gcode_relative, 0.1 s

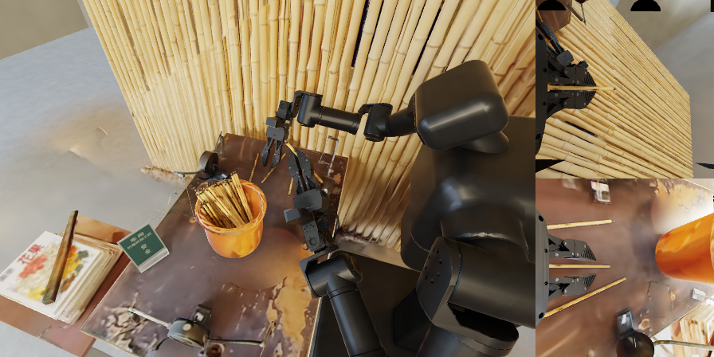R 512 -317 59, 10 48 -87, 98 -19 1, 28. L 354 -94 344, 50 -77 40, -79 -22 57, 9. Camera 251 476 840, 22 -66 -72, -95 -32 0

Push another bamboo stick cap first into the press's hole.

T1 G91 G1 X0.3 Y0.3 Z-2.5 A0.4 B0.4 C-0.1 S28.3
T2 G91 G1 X12.8 Y6.9 Z5.9 A0.9 B-0.8 C2.1 S0.0
